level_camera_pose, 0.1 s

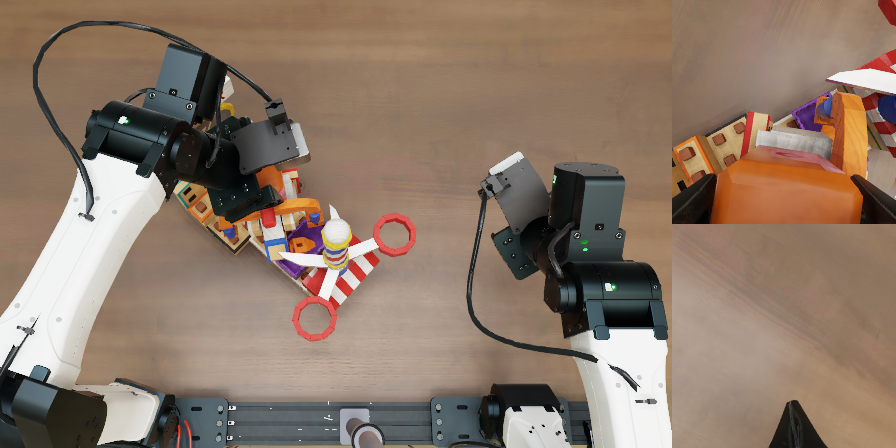R 244 695 226, 0 82 57, 83 -32 45, 0. L -82 683 271, 47 87 16, 32 1 -95, 64. Camera 896, 1 96 29, 100 -1 0
R561674307500582557583468545000 L479671318547587516532501405064

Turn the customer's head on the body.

L479670318546587517532501405063
